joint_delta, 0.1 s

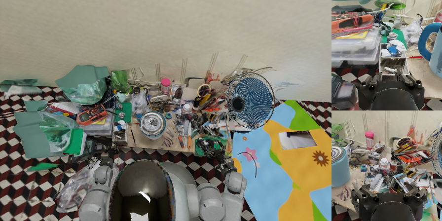R joints -110 79 73 136 14 -34 -42, 301 -340 276, 79 20 -58, 25 -97 1, 97. L joints 104 -75 -41 -124 -20 31 -3, 342 311 144, 76 4 -65, 4 -100 -1, 33. Camera 71 -43 1368, 39 -1 -92, -2 -100 1

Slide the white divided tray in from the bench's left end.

L485511586490489496413499
